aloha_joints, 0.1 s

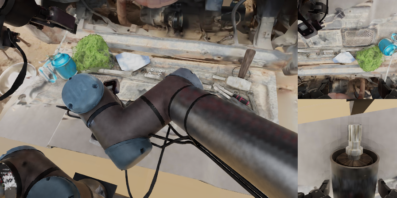R joints 144 -75 105 -126 -98 61, 266 214 144, 18 -1 -98, 12 99 2, 87. L joints 72 -126 112 -102 -81 -15, 377 366 423, 46 1 -89, 1 100 2, 87. Camera 75 3 765, 41 24 -88, 27 -95 -13
[1.257, -2.193, 1.962, -1.787, -1.411, -0.262, 1.00, 2.515, -1.309, 1.834, -2.202, -1.717, 1.060, 1.00]

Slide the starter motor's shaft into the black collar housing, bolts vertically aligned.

[1.257, -2.193, 1.962, -1.787, -1.411, -0.262, 1.00, 2.519, -1.311, 1.837, -2.202, -1.721, 1.064, 1.00]
